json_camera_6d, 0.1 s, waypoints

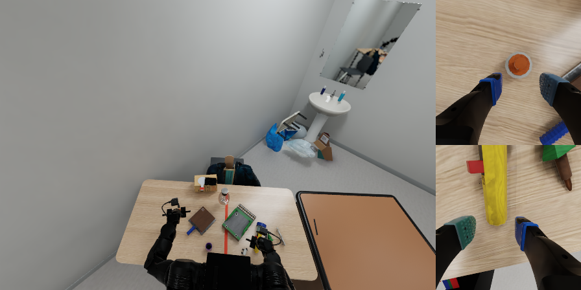R 241 607 999, 3 62 79, 93 27 -24, 45. L -258 432 1090, -9 24 97, 99 -10 12, 44. Camera 1195, 2 -70 -72
{"right": {"position": [0.241, 0.607, 0.999], "rotation": [0.363, -0.738, 0.569, 0.931, 0.270, -0.244], "gripper": 0.045}, "left": {"position": [-0.258, 0.432, 1.090], "rotation": [-0.124, -0.965, 0.233, 0.988, -0.098, 0.121], "gripper": 0.044}}

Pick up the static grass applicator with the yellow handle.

{"right": {"position": [0.236, 0.619, 1.011], "rotation": [0.362, -0.737, 0.570, 0.932, 0.268, -0.244], "gripper": 0.044}, "left": {"position": [-0.255, 0.430, 1.089], "rotation": [-0.171, -0.960, 0.223, 0.979, -0.140, 0.151], "gripper": 0.045}}
